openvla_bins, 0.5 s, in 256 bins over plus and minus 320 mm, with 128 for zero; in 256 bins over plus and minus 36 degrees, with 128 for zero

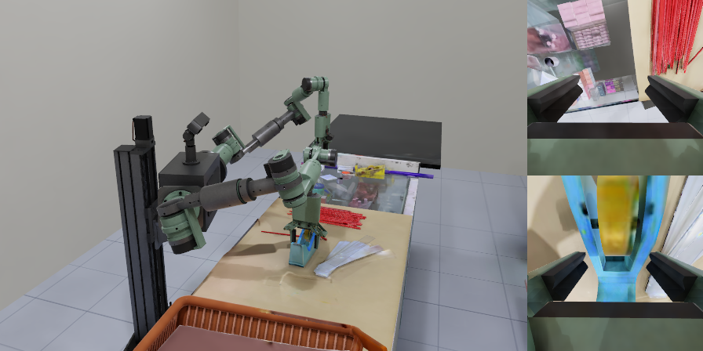R 145 246 1635, 0 94 33, 91 14 -38, 75. L 261 -85 2096, 0 94 33, -53 29 -80, 75. Base. Head 0 41. Camera 835, 0 -94 -34

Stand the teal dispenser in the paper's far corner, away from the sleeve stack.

128 131 129 128 128 128 247 128 128 128 128 128 128 255 128 128 128 128 128
